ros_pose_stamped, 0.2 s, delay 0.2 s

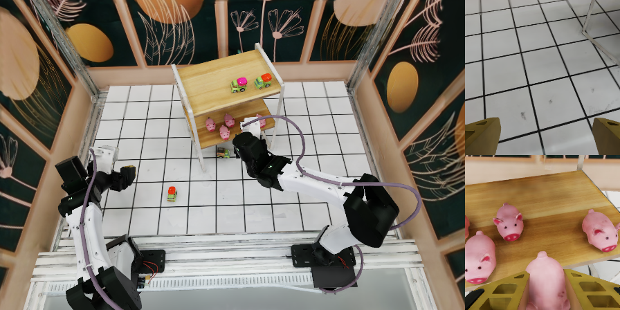R 349 -70 200, 90 9 -42, 10 -99 0, 22. L 262 334 174, 79 -22 -58, -26 -96 2, 67. Camera -178 -9 967, 51 -2 -86, -3 -100 0
right_pose: {position: {x: 0.3485, y: -0.0697, z: 0.1996}, orientation: {x: -0.843, y: -0.043, z: -0.536, w: 0.027}}
right_gripper: {position: 0.0216}
left_pose: {position: {x: 0.2622, y: 0.3339, z: 0.1736}, orientation: {x: 0.881, y: -0.113, z: 0.455, w: 0.069}}
left_gripper: {position: 0.0672}

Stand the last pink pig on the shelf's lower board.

right_pose: {position: {x: 0.3990, y: -0.0660, z: 0.1835}, orientation: {x: -0.828, y: -0.033, z: -0.560, w: 0.024}}
right_gripper: {position: 0.0150}
left_pose: {position: {x: 0.2620, y: 0.3338, z: 0.1734}, orientation: {x: 0.881, y: -0.113, z: 0.454, w: 0.069}}
left_gripper: {position: 0.0678}
